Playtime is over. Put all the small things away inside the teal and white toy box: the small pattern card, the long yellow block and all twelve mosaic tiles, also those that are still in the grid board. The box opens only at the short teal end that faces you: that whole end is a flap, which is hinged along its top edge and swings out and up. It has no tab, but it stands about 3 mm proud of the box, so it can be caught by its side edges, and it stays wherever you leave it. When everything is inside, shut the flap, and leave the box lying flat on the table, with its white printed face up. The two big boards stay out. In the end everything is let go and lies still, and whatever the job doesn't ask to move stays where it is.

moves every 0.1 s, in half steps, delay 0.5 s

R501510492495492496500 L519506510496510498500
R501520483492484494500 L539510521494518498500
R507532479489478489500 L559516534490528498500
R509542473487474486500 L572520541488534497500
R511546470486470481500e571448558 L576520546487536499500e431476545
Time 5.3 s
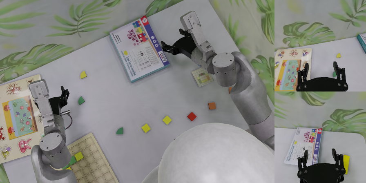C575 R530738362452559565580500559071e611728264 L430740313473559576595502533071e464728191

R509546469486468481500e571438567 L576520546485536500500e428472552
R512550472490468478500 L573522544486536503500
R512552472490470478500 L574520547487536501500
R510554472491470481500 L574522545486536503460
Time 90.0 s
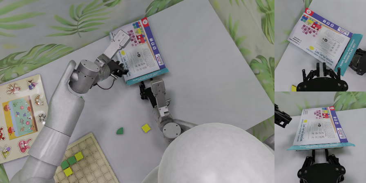C575 R510776335468542585594500535029e606729253 L485758345533582547582501442009e435703240

R536456513489464489500 L460510492513466495526
R530458517491464490500 L463512491515466496526
R523460527494466489500 L465516490515468496518
R518464534495466487500 L465520491515468496500
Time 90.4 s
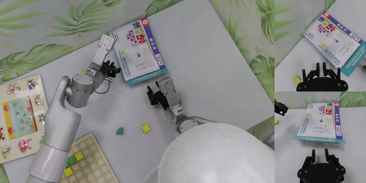C575 R516770328456554572586501551029e621723255 L476757344524575562593501463009e436709229

R509468541495466487482 L462524492516466498500
R504470547497466488482 L463528491515466500500
R496476555497466488487 L463534491513466499500
R492480560499466487500 L462538492513466499500
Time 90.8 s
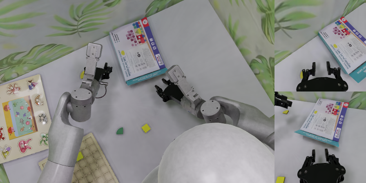C575 R522764328444564553570502572029e634712266 L467758344509566574599501487033e441717219

R483484565499466487500 L462540492514468502500
R477488569499466487500 L463542491512468503500
R472492575501466487500 L469542491510472502500
R468496575502466486500 L475536493508478501500
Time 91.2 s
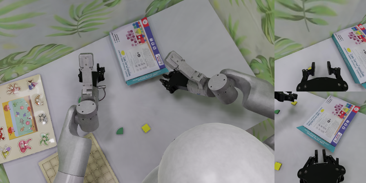C575 R524760333440573532549502587012e637704281 L459762343490557582599501511035e448723212

R466506570503468488500 L481532494506484502500
R464510563504472491500 L489526495504490502500
R476508540502482494500 L495518496
R481512524503490499500 L499508497
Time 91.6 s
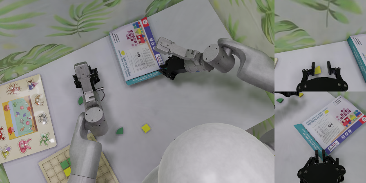C575 R522761343442581513525502597011e631700298 L451768342470547583594500533035e456727210

R487524514503492499500
R491530507501494498500
R490516502
R493510501
